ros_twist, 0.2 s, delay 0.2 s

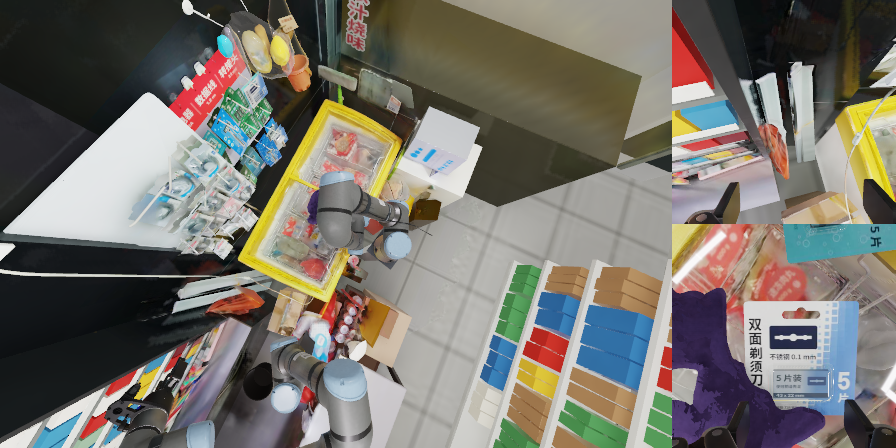R 360 -325 49, 21 5 -98, -78 61 -14, 70. L 375 442 594, 46 -3 -89, -1 -100 3, 87. Camera 172 -158 1378, 11 -13 -99, -79 -62 0

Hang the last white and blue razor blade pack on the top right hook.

right_twist: {linear: {x: -0.014, y: -0.016, z: -0.019}, angular: {x: 0.00, y: 0.00, z: 0.00}}
right_gripper: {position: 0.070}
left_twist: {linear: {x: 0.000, y: 0.000, z: 0.000}, angular: {x: 0.00, y: 0.00, z: 0.00}}
left_gripper: {position: 0.087}
